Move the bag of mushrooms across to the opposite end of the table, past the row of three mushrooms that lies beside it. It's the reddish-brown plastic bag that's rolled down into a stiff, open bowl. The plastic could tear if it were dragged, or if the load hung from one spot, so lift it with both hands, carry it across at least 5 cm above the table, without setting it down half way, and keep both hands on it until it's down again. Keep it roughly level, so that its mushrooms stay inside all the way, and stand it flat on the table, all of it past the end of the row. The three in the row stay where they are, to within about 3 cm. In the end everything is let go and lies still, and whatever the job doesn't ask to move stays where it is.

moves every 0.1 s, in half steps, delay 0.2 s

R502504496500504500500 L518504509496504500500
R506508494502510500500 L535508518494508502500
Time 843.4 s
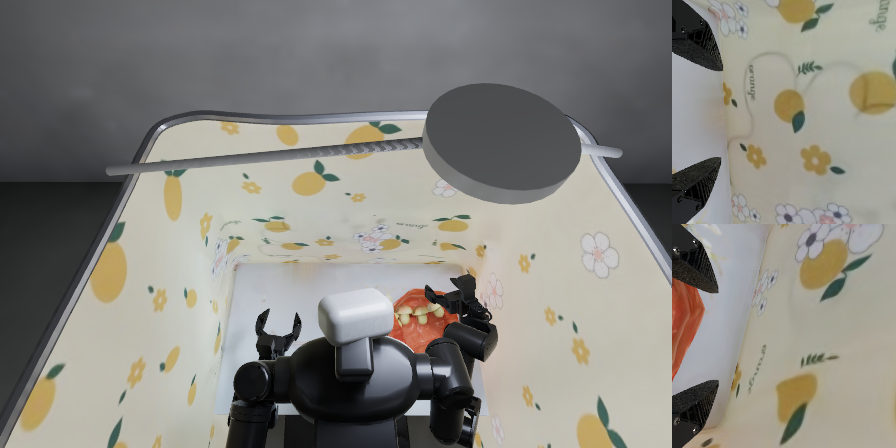C558 R590808381477559577596502527092e578796262 L452802355515523596599500485093e439753213

R506512490502514502494 L553504529494512502493e437534527
R505516486502516502494e469494470 L563506531492512502493e420544540
R507514484502518502492e478488463 L573506530492516502491
R509516480500518502494 L573506530492516500494
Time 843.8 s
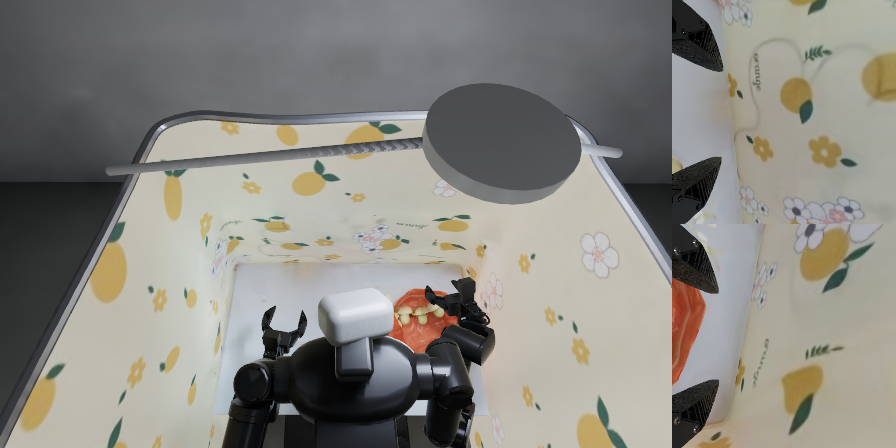C558 R592810380483558580598502519091e573796260 L458805359519529594598500480090e434758217

R511516481500518500494 L569506531492514502493
R511518479500518500500 L571504531492514502495e475570563
R511518477500518502500 L571502529494514502500e479568567
R513518475500518502495 L571504525494514502495
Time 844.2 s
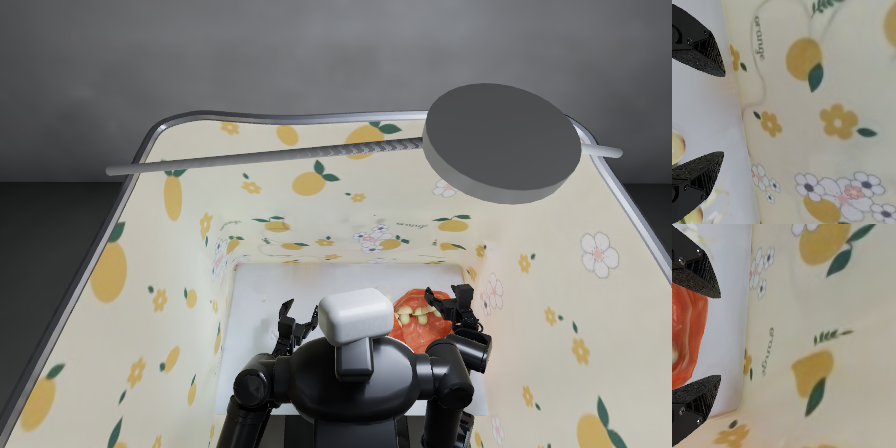C558 R594812377493557582600503506083e570793252 L472809364527537589596500471081e427770226

R513518475500518500500 L571506523492514500500
R511520475500518500500 L571504523494512500500
R507520474500518502500e506464452 L573504524494512500495
R507524472500518504500 L573510520492512502500
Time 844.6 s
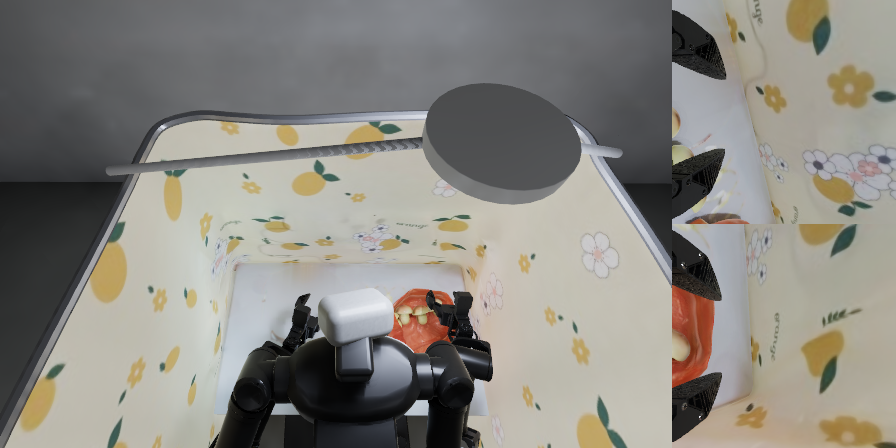C558 R596815373504555583600503492079e570788242 L486811368535544583592499462077e427783239

R507524472498516502500 L569508519494512502500e520548577
R507524470498518502494e504468464 L571508517494512502495e520540575
R501514482500512502494e507478476 L544506510496506502500e508524550
R501518480498510502495 L548504510498506500500
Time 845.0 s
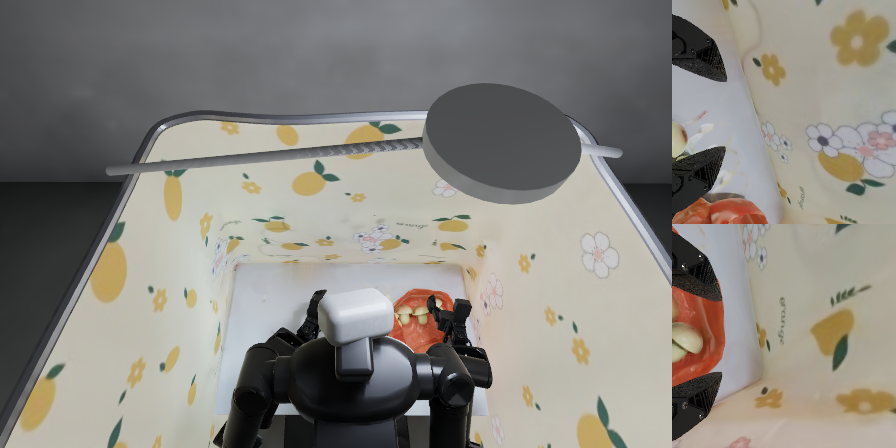C558 R599818369515555582598505479078e570782234 L500814372541549577589497454072e431793253

R505516478500516502500 L556514511494510502500
R503514482498510502500e505482482 L542508506496506500500e516516541
R499516480498510504500e509480482 L546504506496506500500
R507514474500516502500 L560516505494510504500
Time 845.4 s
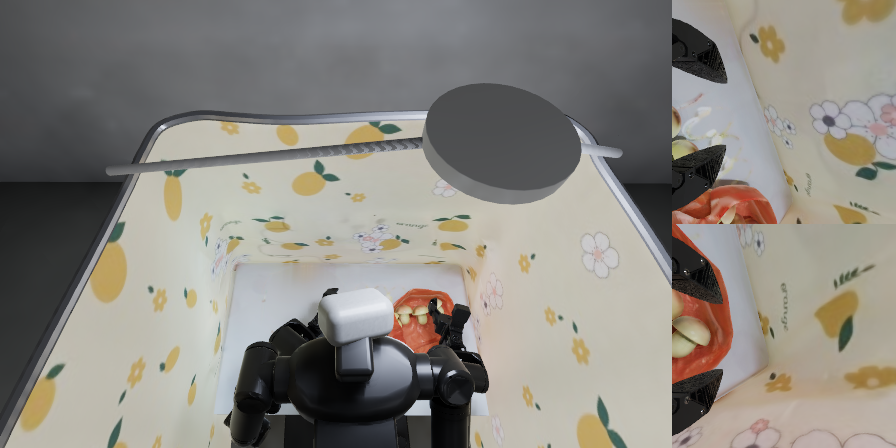C558 R600821365523555581595506469073e570777230 L510817373544552573587496450069e436798264

R506524468498518502500 L572512507494510502500
R508524468498520502494e501474480 L572514505494508500493
R506522466500520502494e507474480 L574516502494508502493e534510552
R502522466498518504495 L572516499494510502495e529506555
